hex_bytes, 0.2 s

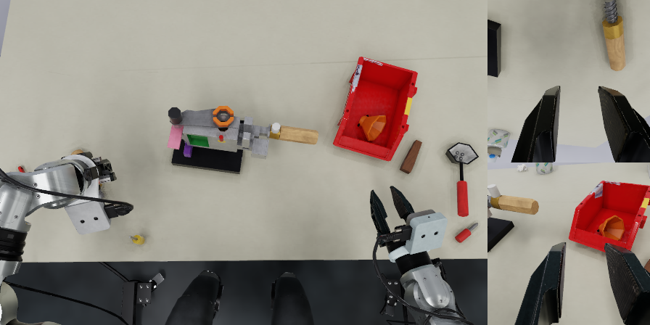R 229 692 131, -24 21 95, 97 12 22, 31. L -244 696 174, -2 94 34, -98 5 -21, 30. Camera 823, 0 97 26, 100 0 0

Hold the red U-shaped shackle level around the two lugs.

7688657E97047AA8769FE82D8DB8717AC7BE74B9ED
